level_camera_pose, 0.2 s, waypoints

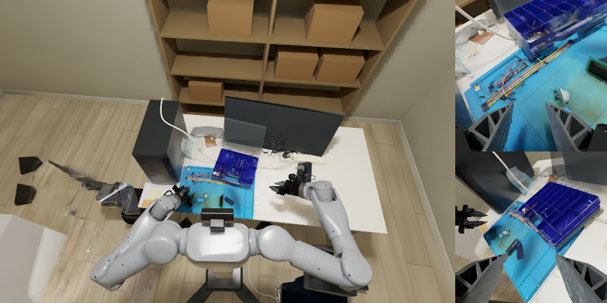R 224 1103 478, -73 56 40, 68 48 56, 52. L -209 1226 498, 39 67 63, 70 22 -68, 36. Camera 1329, -1 85 52, 100 1 0
R556776370427556540568548556052 L448806375539567563570522432036

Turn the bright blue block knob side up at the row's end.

R549779367419552528557559557051 L449807374540575553558523422035
